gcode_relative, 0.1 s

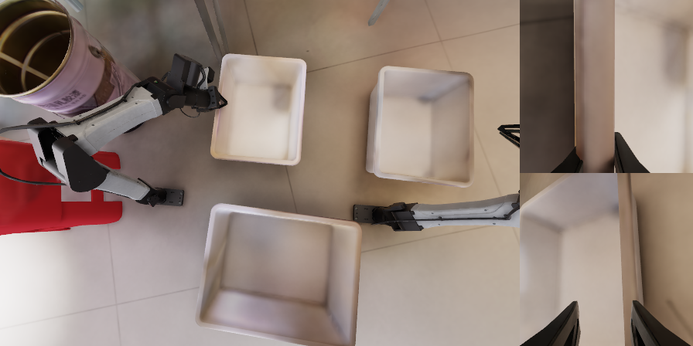R 297 -705 194, 62 43 -66, -5 -82 -58, 40. L 378 194 115, 35 -45 -82, 2 -87 48, 16. Camera 55 -1 715, 11 5 -99, 8 -100 -4

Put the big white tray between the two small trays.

T1 G91 G1 X4.7 Y8.5 Z3.5 A-0.1 B0.1 C0.8 S39.7
T2 G91 G1 X0.8 Y9.1 Z0.7 A0.0 B0.0 C0.0 S0.0
